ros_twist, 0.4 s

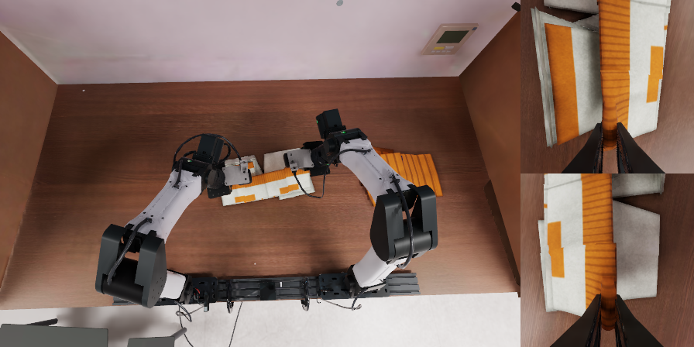R 360 -120 88, 13 37 -92, 97 17 20, 12. L 312 118 86, 22 -25 -94, -97 -18 -17, 12. Camera 27 30 901, 36 -2 -93, -3 -100 1

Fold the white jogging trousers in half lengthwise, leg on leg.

right_twist: {linear: {x: 0.007, y: -0.001, z: 0.115}, angular: {x: 0.04, y: -0.26, z: -0.07}}
right_gripper: {position: 0.000}
left_twist: {linear: {x: 0.019, y: 0.005, z: 0.116}, angular: {x: 0.04, y: -0.27, z: -0.05}}
left_gripper: {position: 0.000}
